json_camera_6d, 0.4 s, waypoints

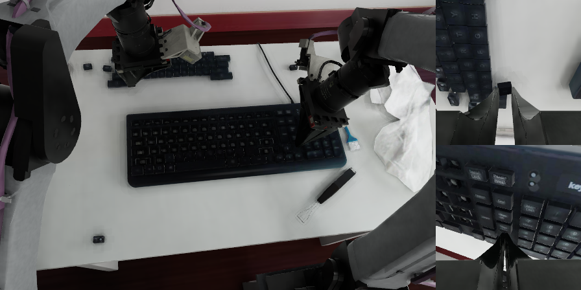R 159 -12 600, -42 40 81, 90 6 43, 0. L -174 -137 631, 2 42 91, 16 90 -41, 14. Camera 558, 8 -41 -91
{"right": {"position": [0.159, -0.012, 0.600], "rotation": [-0.126, -0.913, 0.388, 0.899, 0.061, 0.434], "gripper": 0.000}, "left": {"position": [-0.174, -0.137, 0.631], "rotation": [0.986, -0.160, 0.047, 0.165, 0.896, -0.413], "gripper": 0.014}}

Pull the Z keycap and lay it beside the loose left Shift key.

{"right": {"position": [0.160, 0.007, 0.607], "rotation": [-0.129, -0.899, 0.420, 0.902, 0.070, 0.426], "gripper": 0.000}, "left": {"position": [-0.175, -0.137, 0.633], "rotation": [0.987, -0.151, 0.049, 0.157, 0.897, -0.413], "gripper": 0.008}}
